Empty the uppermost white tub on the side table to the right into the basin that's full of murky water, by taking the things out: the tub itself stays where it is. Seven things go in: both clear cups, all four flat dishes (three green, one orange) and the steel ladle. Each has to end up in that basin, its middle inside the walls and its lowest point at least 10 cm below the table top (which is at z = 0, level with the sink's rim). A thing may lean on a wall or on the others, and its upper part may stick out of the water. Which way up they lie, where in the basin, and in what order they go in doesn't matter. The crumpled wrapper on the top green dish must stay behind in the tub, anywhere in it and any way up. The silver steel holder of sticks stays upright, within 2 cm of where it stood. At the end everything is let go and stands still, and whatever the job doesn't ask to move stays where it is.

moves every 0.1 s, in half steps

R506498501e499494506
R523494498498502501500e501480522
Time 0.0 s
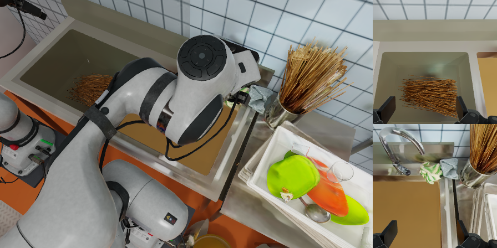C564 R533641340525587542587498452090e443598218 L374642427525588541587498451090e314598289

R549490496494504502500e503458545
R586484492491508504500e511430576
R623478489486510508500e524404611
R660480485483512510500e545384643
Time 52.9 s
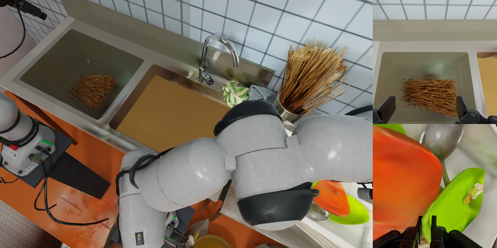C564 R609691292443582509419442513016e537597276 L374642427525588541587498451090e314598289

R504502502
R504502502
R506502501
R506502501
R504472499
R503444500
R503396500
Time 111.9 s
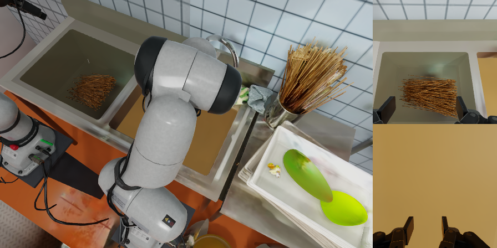C564 R490755365487597482461478411047e506592317 L374642427525588541587498451090e314598289

R558356443507446510505
R556366444508446511508
R556374444510444510500
R560380444510444507508
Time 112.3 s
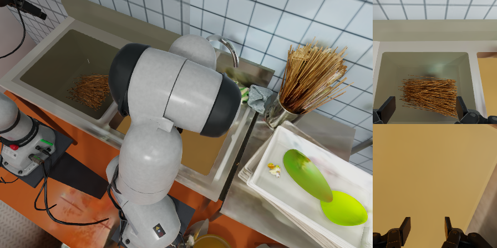C564 R499736359485597482488480403056e499579299 L374642427525588541587498451090e314598289

R563382444510444507505
R566382442511444505509
R570380444511444505505
R573378444512444503509
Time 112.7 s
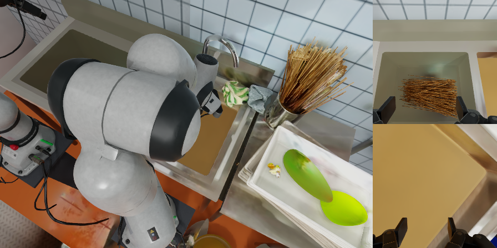C564 R508722351486597481513483402065e483572288 L374642427525588541587498451090e314598289

R575378443514444505505
R576382445513444508509
R573386447514444509500
R572394453515444511519
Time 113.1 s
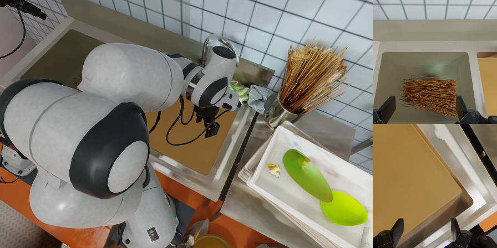C564 R522704340489598481543487411075e466571277 L374642427525588541587498451090e314598289

R571398455517444513515
R580404457514442512514
R586408455513442511500
R585420458511444509500
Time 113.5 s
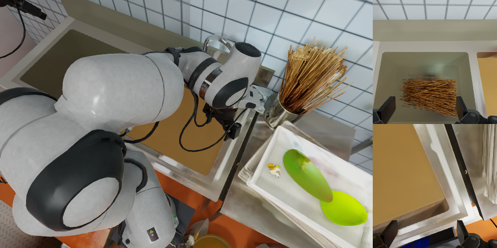C564 R534691331489598483566494425089e461571271 L374642427525588541587498451090e314598289

R581430461511448509500
R569442469509456509500
R568448468509456509500
R571450468509456509500
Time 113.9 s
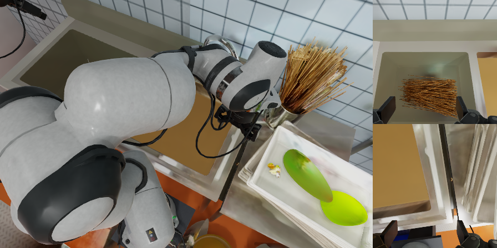C564 R545683324490598485580499440089e461571270 L374642427525588541587498451090e314598289

R568454471509458509500
R574458469509458509500
R578462468507456510500
R578468471507458510500
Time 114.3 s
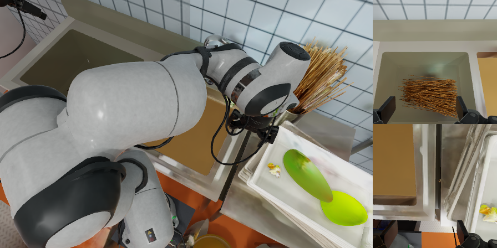C564 R553678318492599486589501455089e462571269 L374642427525588541587498451090e314598289

R582474470505458511500
R589480470505458511500
R587486474507460512500
R592490470507458512500
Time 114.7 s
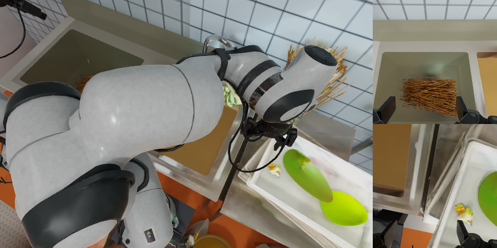C564 R565673311493599487597504474089e467570269 L374642427525588541587498451090e314598289

R595492468507456512500
R594494469505458511500
R598496468505458511500
R600500467505458511500
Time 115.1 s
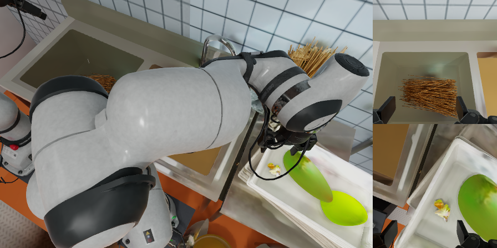C564 R576671304492599487600507493089e474570270 L374642427525588541587498451090e314598289

R600502467505458511500
R603506465505458511500
R607508464504458509500
R607508464504458509500
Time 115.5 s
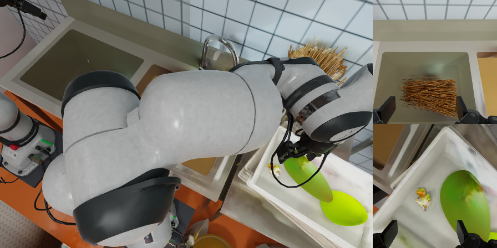C564 R588671297492599488599509512089e483570271 L374642427525588541587498451090e314598289

R609510463504458509500
R609510463506458508500
R606510465506460508500
R584510476503468508500
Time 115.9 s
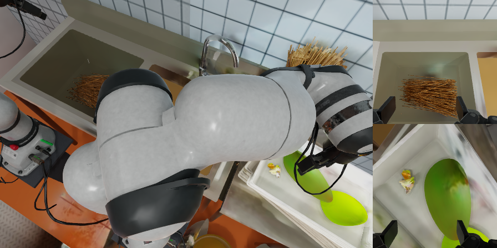C564 R600671291492599489595511530089e492571273 L374642427525588541587498451090e314598289

R575512480502472506500
R564510486502474506500
R559510486502474506500
R555508484504478505500
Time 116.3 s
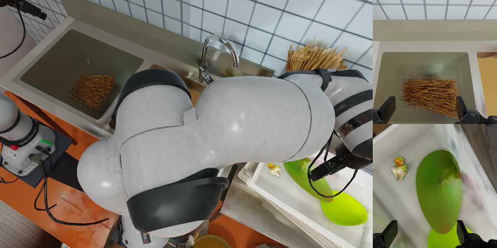C564 R607671288492599489591511539089e498572273 L374642427525588541587498451090e314598289

R549508486502480506500
R545510490502482506500
R541510492502484506500
R540512493502486506500
